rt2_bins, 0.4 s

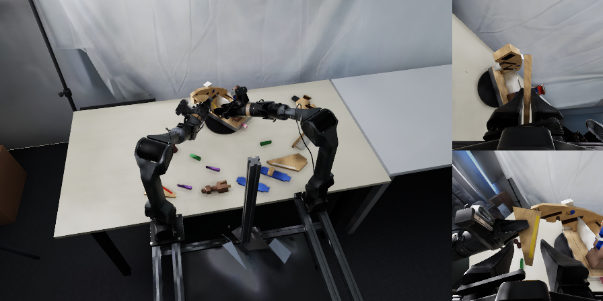R 382 11 237, 55 76 -36, 67 -65 -35, 50. L 418 65 236, 85 -46 -25, -2 -51 86, 10. Camera -560 166 1146, 62 -12 -78, -18 -98 0

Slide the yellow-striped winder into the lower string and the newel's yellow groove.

0 131 101 151 124 108 107 125 120 140 108 114 151 141 255
